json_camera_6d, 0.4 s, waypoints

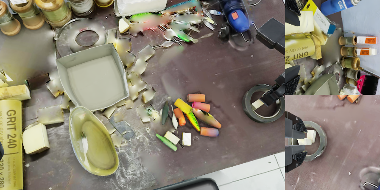R 339 -1 732, 0 30 95, 75 -63 20, 14. L -376 85 627, 0 -61 79, 100 0 0, 82. Camera 767, 0 -31 -95
{"right": {"position": [0.339, -0.001, 0.732], "rotation": [-0.656, -0.720, 0.226, 0.754, -0.625, 0.199], "gripper": 0.014}, "left": {"position": [-0.376, 0.085, 0.627], "rotation": [0.001, -0.794, -0.608, 1.000, 0.003, -0.003], "gripper": 0.082}}

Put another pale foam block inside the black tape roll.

{"right": {"position": [0.359, -0.004, 0.747], "rotation": [-0.646, -0.728, 0.230, 0.763, -0.614, 0.199], "gripper": 0.000}, "left": {"position": [-0.376, 0.085, 0.627], "rotation": [0.001, -0.794, -0.608, 1.000, 0.003, -0.003], "gripper": 0.082}}
